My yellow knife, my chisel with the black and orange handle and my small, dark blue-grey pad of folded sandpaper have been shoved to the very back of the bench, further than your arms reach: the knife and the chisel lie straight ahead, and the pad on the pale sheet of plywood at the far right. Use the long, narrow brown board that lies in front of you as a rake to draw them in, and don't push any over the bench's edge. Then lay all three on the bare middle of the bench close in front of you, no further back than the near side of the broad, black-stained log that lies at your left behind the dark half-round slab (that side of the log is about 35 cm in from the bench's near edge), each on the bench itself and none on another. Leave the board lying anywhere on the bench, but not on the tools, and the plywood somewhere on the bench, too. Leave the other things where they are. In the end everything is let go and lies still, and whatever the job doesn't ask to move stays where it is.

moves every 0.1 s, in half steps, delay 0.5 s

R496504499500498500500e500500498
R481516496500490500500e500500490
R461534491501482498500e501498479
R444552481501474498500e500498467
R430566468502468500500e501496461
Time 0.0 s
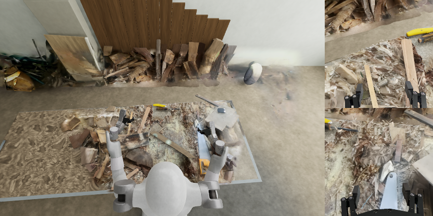C562 R588783354480559578597500525071e579776233 L425782379521559578596501473071e423770255

R417576456500462500500e501494454
R410582442500460502500e503492452
R407580430503460503500e502488448
R410580417501460506500e502486448
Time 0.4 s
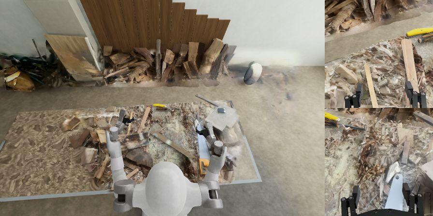C562 R582787353473558577594498534071e579776230 L425782379521559578596501473071e423770255

R412572408502462508500e503486452
R422564408502466508500e503484454
R431554410500470508500e503486460
R444542421500474508500e503488468
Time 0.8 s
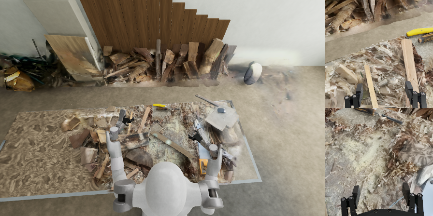C562 R565801345452555569581497559071e580774221 L425782379521559578596501473071e423770255

R460530438502482508500e502490475
R478518462501490504500e500492484
R491510482e501496494
R497504495
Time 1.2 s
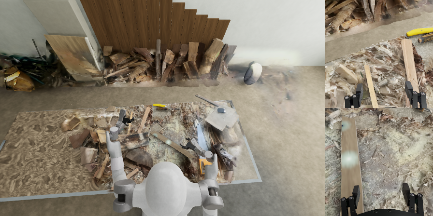C562 R547813327433550555563498578071e580772212 L425782379521559578596501473071e423770255

hold
hold
hold
R501506498
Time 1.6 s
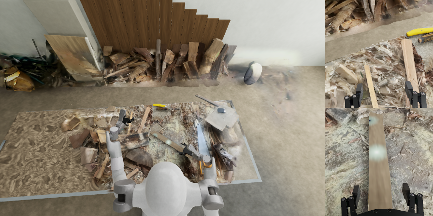C562 R540818317425546548554500584071e580770207 L425782379521559578596501473071e423770255

R501512498
R502526500
R502536500e519498510
R502540501e521498511
R506542499
R504528501
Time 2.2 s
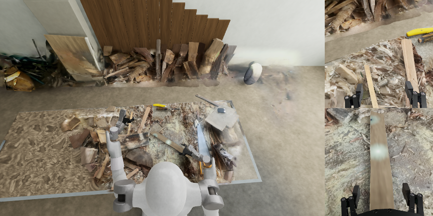C562 R540819316425546547553500585071e580770207 L425782379521559578596501473071e423770255

R502518501
R500508502500500500460
R500502502500500500460
R500500500500500500460
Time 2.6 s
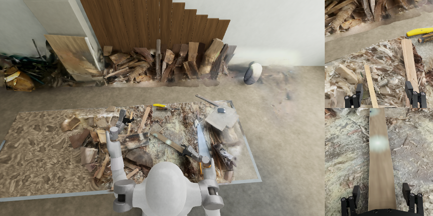C562 R540827316425546547553500585071e582770209 L425782379521559578596501473071e423770255

R500500502500500500460
R500500502500500500460
R500500502500500500460
hold
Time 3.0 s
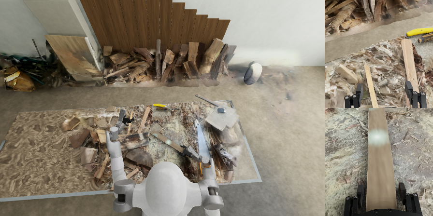C562 R540830316425546547553500585053e582770210 L425782379521559578596501473071e423770255

hold
hold
hold
R501490504 L506502499500504500500
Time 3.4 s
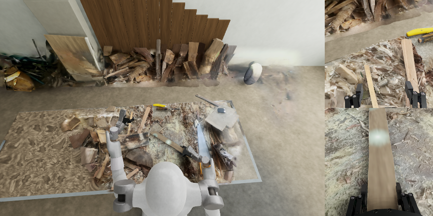C562 R540830316425546547553500585046e582770210 L425782379521559578596501473071e423770255

R501480506 L512502499500506500500
R505452511 L524506498500514498500
R509430518 L534510496501522498500
R515414537502498493490 L538512497502526500500
R523408552503496489490e551492531 L546516495501530498500
R531402579507494480490e569492564 L548514495501530498500
R536410590507490471490 L546514495502530500500
R533406603511488469490 L549512496501530498500
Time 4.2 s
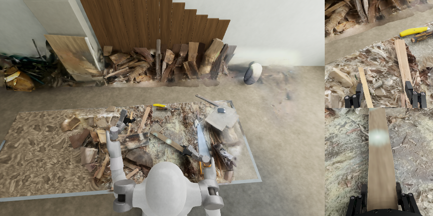C562 R541824317425547547553501585046e584770211 L429782379528558577594500465071e422769255

R533404611510490467490 L549512496500530498500
R527404613510490467490e572452635 L549512496501530498500
R525404611510488467490e568434638 L547510497501530498500
R526410609510488465490 L542512496501528498500
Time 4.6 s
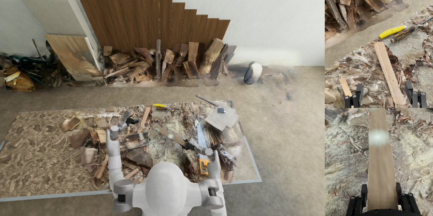C562 R546808328429555544551495586046e593768219 L440784378545556570584500446071e418767256

R521406612512490466490 L537508499502524500500
R508404609510490467490e513418629 L524508498500516500500
R504406608510492467490e503406623 L516504500500510500500e484484510
R505408606512492466490 L506504501e480484503
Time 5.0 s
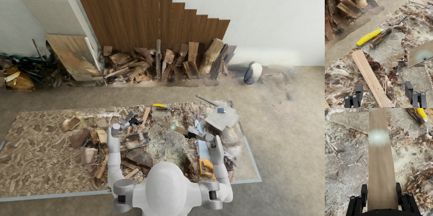C562 R552793348440569541541482589046e605763243 L451786377561554558569500428071e416764261

R496410604511490469490 L496504501
R479414600509488469490
R477418598509490469490e445400594
R475428584508490473490e446404575
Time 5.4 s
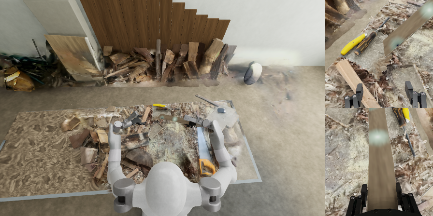C562 R555779368456581540527470591046e609749269 L458788376570553549557500418071e416762266

R482434577508492475490 Le485490497
R484452553506494482490 Le483488496
R481468531504496491490 L496504499
R489482515e492470510
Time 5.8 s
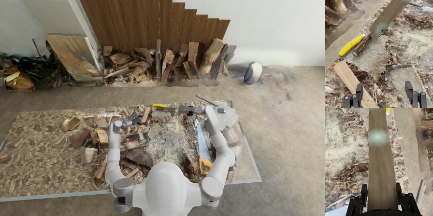C562 R555766388475588541512461591046e602733290 L458788376570553548556500417071e413760266

R493490506e503480503
R505490503
R503492503
R500494502
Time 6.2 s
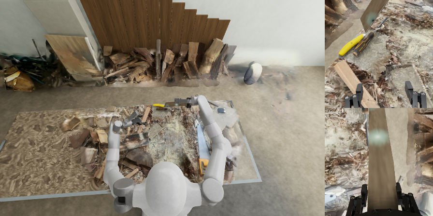C562 R553757401487589543501457590046e592719300 L458788376570553548556500417071e412759266

R499494502
R498496500
hold
hold
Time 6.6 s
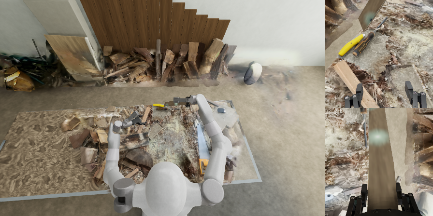C562 R552756402487589543500456590046e591716301 L458788376570553548556500417071e412759266

hold
hold
R502504501
R502510501500500498490
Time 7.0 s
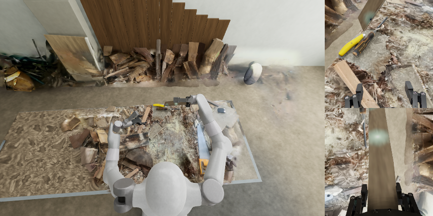C562 R551756402487589544500456590046e591716301 L458788376570553548556500417071e411758266

R503522503499502496490
R503532503e506492499
R498536500e508490498
R511528502501502496490
R506526501
R501530498
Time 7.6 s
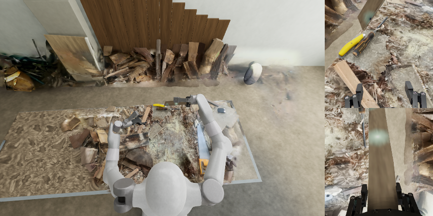C562 R552756402488589544501456590046e591716301 L458788376570553548556500417071e411758266

R501524498
R501518498e506486499
R501510496e508480500
R508498498501500496490
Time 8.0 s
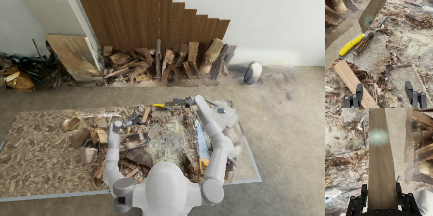C562 R552762403489589545501455589046e592716301 L458788376570553548556500417071e411758266

R492492502501492494490
R483490504500486490490
R471486507501480487490
R465484507501474487490
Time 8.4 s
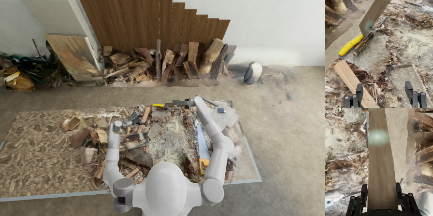C562 R551766402489589544501456590046e592716301 L458788376570553548556500417071e411758266

R463486501501474487490e478466511
R465486498503476485490e482464509
R478484501503480487490
R481490498502486491490
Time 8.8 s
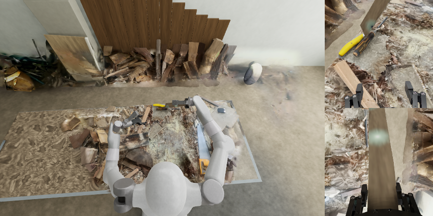C562 R551764403491589544493455589046e591713302 L458788376570553548556500417071e411758266

R491498498499494496490
R495502497
R497504497
R497504497
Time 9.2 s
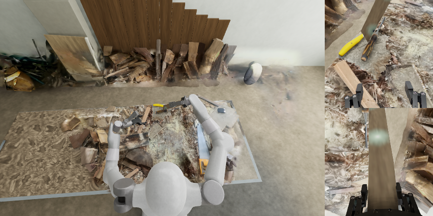C562 R544761404491589544474455585046e588708304 L458788376570553548556500417071e411758266

R497504497
R497504497
R497504497
R500504498
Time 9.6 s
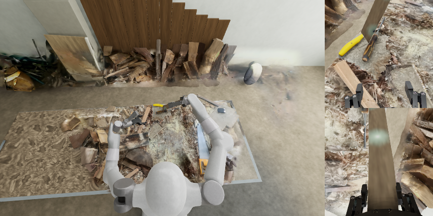C562 R543760404491589545470455584046e587707304 L458788376570553548556500417071e411758266

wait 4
R497500495501496498490
R496498491503492495490
R493494479504486493490
R491488473505480488490
R492486465507474486490e535472483
R493486463509474487490e540468480
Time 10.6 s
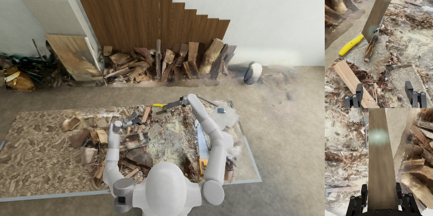C562 R542760404491589544468455584046e587706304 L458788376570553548556500417071e411758266

R501482461511474487490
R502484458512474489490
R506486457510476489490
R509488461510478491490
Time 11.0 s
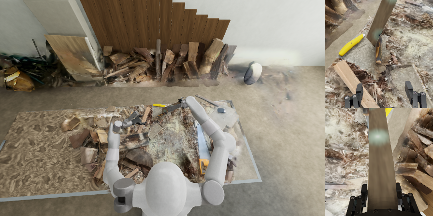C562 R539759399491589546455456578046e591706302 L458788376570553548556500417071e411758266

R509492471507484494490
R510494483505490497490e522480482
R507494494e512480489
R506492501
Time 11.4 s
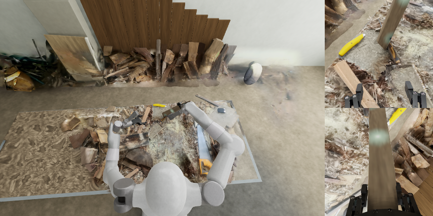C562 R538757390490586550437456564046e599701298 L458788376570553548556500417071e411758266

R505494503
R503494503
R503494503
R503494503
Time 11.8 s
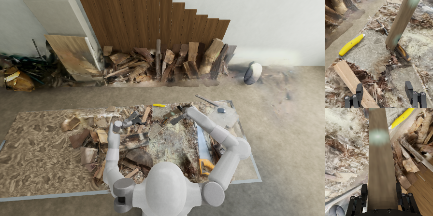C562 R539757384488585552429456555046e605700294 L458788376570553548556500417071e411758266

R502496501
hold
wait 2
R497496503
R493492506
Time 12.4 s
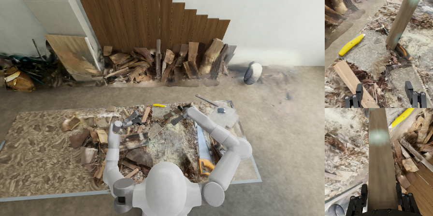C562 R539756384488584552429456555046e605698294 L458788376570553548556500417071e411758266

R488476509
R484462510500502502490
R484458520499510506490 L508506500500498500500
R489462530498518509490e471472515 L517510502498496500500
R491482541497530513490e463480519 L544522502495494503500e510508500
R494498551498538517490 L561530506496492507500e521514501
R490520552495544522490 L579540503494490508500
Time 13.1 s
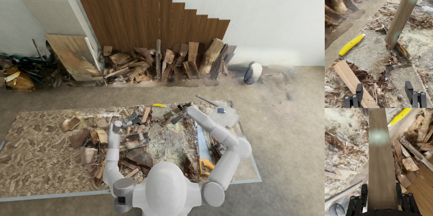C562 R539753385488584552429456555046e603697294 L458788376570553548556500417071e411759266

R486532551494548524490 L587544504492488508500
R479536548494548524490 L592546505491488506500
R472536546494548524490 L590544507491488506500
R468532539493542522490 L590546505492488508500
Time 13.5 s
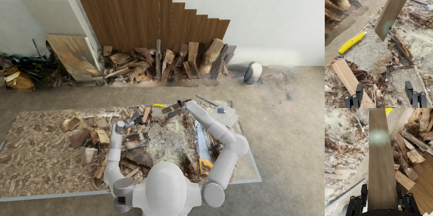C562 R537747393491584553444451567046e597694298 L462792378566556550561499421071e414760266

R467528533494536518490 L588548505492486508500
R473520523495524512490 L588548505491486506500
R479514513498514509490 L588548505489488507500
R487508505499506504490 L578544506491488506500
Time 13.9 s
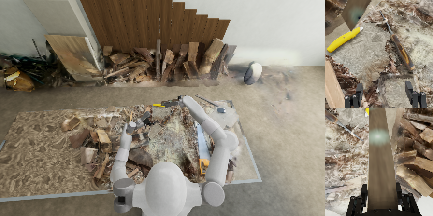C562 R536752404495585553481447583046e587699303 L478802380557563553569499427071e424765268

R494506501 L571536505493490506500
R494504499 L550528502493494506500
R495504497 L533516502497496503500
R495504497 L513508501
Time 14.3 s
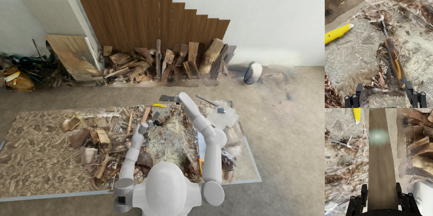C562 R532757410498586551507450586046e575702307 L495812381547569555576499435071e439768271

R498502499 L506502499e493496506
Le489496505
hold
hold
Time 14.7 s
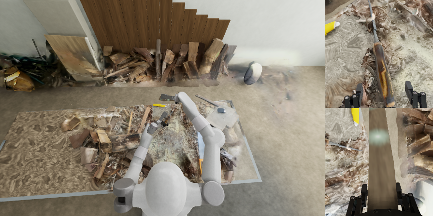C562 R531757411498586551510450586046e573703308 L507819383540574554580500441071e451768274

hold
hold
hold
L503508503
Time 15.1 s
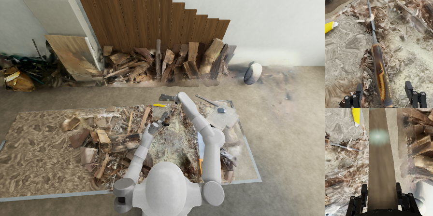C562 R531757410497586550509450586046e573703308 L508819383540574554581500441071e451767274

L506514509
L512526518
L517534527
L517540529e518470539
L515538529e519464545
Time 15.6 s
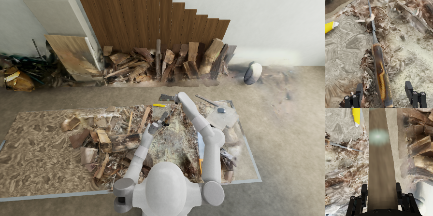C562 R531757410497586550509450586046e573703308 L508819383540574554581500441071e451767275

L508528523500500502460
L508518515499500502460
L504508507500500500460
L501500504500500500461
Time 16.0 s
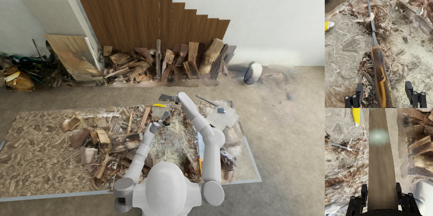C562 R531757410497586550509450586046e573703308 L511825387540574554581499441071e455764279

R498506500 L500500502500500500472
R498510499 L498502500500500500473
R498520499 L498502500500500500473e485494508
R500528500 Le483494508
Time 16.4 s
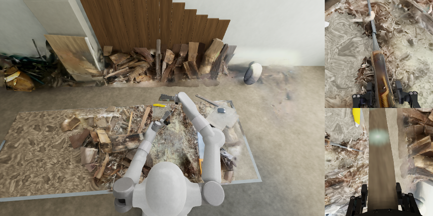C562 R531757410497586550509450586046e573703308 L513831390539574554581500441034e458759284

R502532500 L494488501
R502530500 L496476499
R502528500 L499448496
R502526500 L501426494
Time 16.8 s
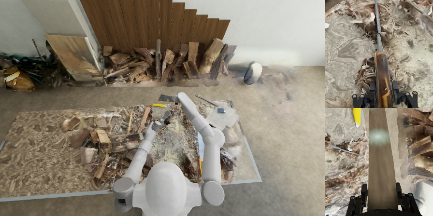C562 R530759410497586550509450586046e573704308 L513831391540574554581499441028e458759285

R500520500 L503434495
R500514500 L507454496
R500506500 L509478496e481494505
L512488497e483494506
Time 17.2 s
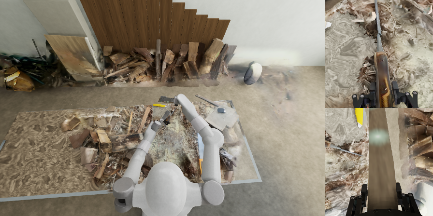C562 R530764410497586550509450586046e573706308 L512828390539575553581500441028e455759285

L510494498
L514492497
L514492497
L514494497
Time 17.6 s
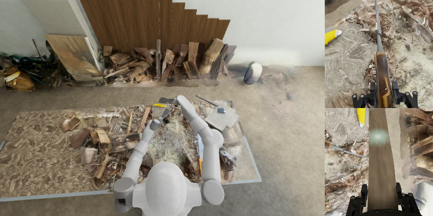C562 R530768410498586550509450586046e573708308 L510818390539575554581500442028e451761283

L506496499
L504498499
hold
hold
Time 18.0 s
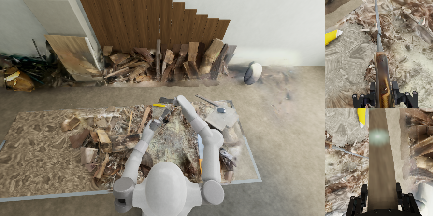C562 R530768410497586550509450586046e573708308 L510818389539575554581500442028e450760284

hold
hold
R500498498498500500490 L497500486
R499498496 L495500472
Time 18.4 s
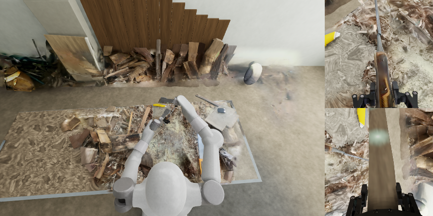C562 R530768410497586550509450586046e573708308 L511817389539574554581500441028e449760284

R500494490496500501490 L489504437
R500494484496498499490 L486504409500502500490
R507492480498494499490 L482508383500516500490
R512494472498490499490 L481510369498526500490
R518496465497488497490 L477512364498540500490
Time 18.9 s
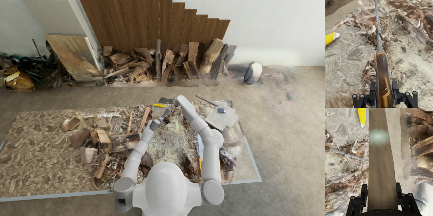C562 R530768410497587550509451586046e573708308 L511817388539574554581500441028e447762282

R521498460499486496490 L479512363498550500490
R523498457499484496490 L472512367500554502490
R524500455499484496490 L474510366500556502490
R526498455499484496490 L472512367499556504490
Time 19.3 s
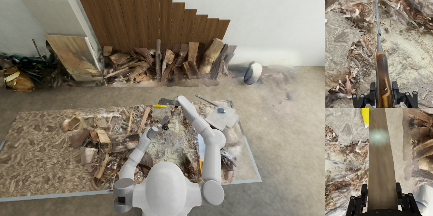C562 R530767406496588548507452588046e577707307 L509816369544574552576500435028e436768270

R526498455499484496490 L474512368499554504490
R526498455499484496490 L477518388501546504490
R526498457499484496490 L481526406501536504490
R526500457499484496490 L486538435499522504490
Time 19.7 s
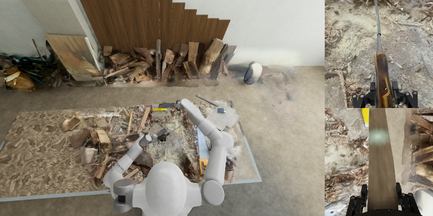C562 R533766398492588547496452588046e588706304 L505818341560573532547500412028e415764260

R528500456499484496490 L491546455497512505490
R528502456499484496490 L492546477497504505490
R528502456499486494490 L493540487
R529502458499486494490 L495528497
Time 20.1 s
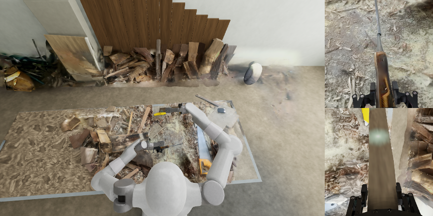C562 R538765389489588547485452587046e598705298 L501820316566574509513501401028e402756256

R529500458499484496490 L495520497
R531502458499486496490 L498512499499498502526
R529502460499488496490 L496510499499498502526
R522502470500490498490 L496508499499500502522
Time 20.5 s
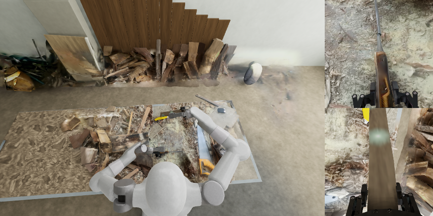C562 R542764381485588546474452584046e607704292 L500828308565576503504501400028e401755255

R517504477500494498490 L494508499499500502506
R509504487e506488492 L494508499
R505506495e501488498 L494508499
R503504497 L496506499
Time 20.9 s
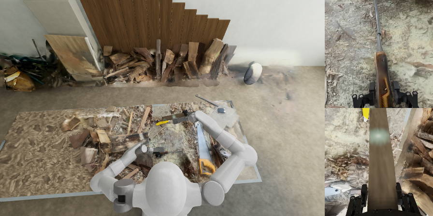C562 R547763373483588545464452580046e614704286 L500830308565576503504500400039e402756255

R501504496 L498504499
R501506496
R501506496
R501504496
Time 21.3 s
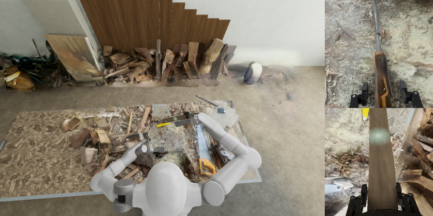C562 R549763370481587545461452578046e617703282 L500830308565576503504500400053e402756255

R501504498
R501504498
R501504498
R500504498
R500504498
R500504498
R500502498
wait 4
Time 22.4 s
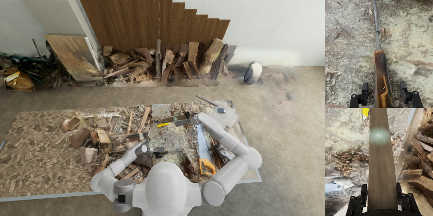C562 R550763370482588545461452579046e617702282 L500831307564577503504500400053e402756255

hold
R498496500 L496490501
R499490502 L494480499
R499472506 L490450500
